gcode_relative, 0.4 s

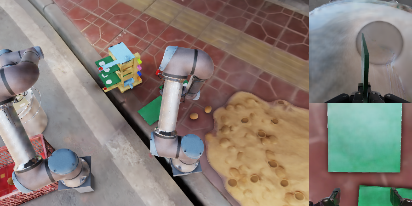R 519 -329 183, 5 -10 -99, 85 52 -1, 86. L 491 711 356, 6 47 -88, -79 -52 -32, 7. Camera -335 -2 1546, 51 -13 -85, -14 -99 6

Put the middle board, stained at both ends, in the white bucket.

T1 G91 G1 X-8.3 Y4.3 Z-16.8 A0.0 B0.0 C0.0 S86.1
T2 G91 G1 X-0.1 Y-0.1 Z12.6 A0.0 B-0.1 C-0.1 S39.9
